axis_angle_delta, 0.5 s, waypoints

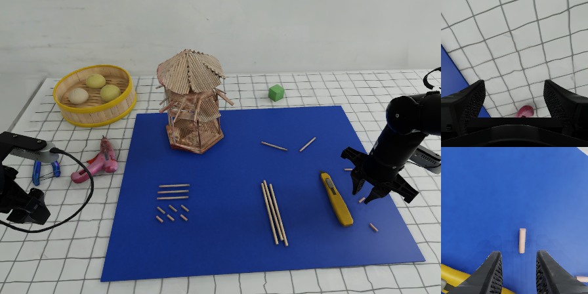R 328 -252 37, -3 -1 -100, -81 -59 3, 21. L 269 396 107, 11 -5 -99, 31 95 -2, 70. Camera 27 60 535, 66 -2 -75, -3 -100 0

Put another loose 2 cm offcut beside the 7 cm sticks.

right position: -0.1 -0.7 -2.1; rotation: 0.00 0.00 -1.00 2.0; gripper: 2.2
left rotation: 0.83 0.46 -0.33 0.1; gripper: 7.0
